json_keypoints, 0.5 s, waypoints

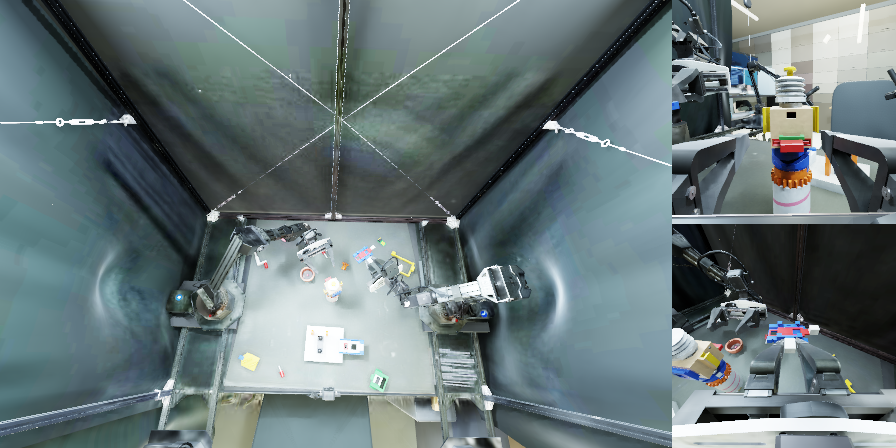R 143 -146 209, 78 57 -26, 58 -81 -3, 15. L 126 29 167, -86 -45 24, -47 88 -2, 63. Camera -196 16 1252, 43 -2 -90, 1 -100 3
{"right": {"points": [49.3, -214.2, 239.8, 133.0, -132.1, 209.1, 153.4, -160.6, 208.2]}, "left": {"points": [229.3, 83.1, 138.7, 106.8, 65.1, 166.7, 145.9, -8.0, 168.2]}}

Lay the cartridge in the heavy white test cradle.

{"right": {"points": [43.5, -208.1, 238.4, 132.2, -132.4, 208.3, 143.8, -148.7, 208.2]}, "left": {"points": [219.7, 87.2, 126.6, 97.5, 69.4, 156.6, 136.8, -4.3, 156.7]}}
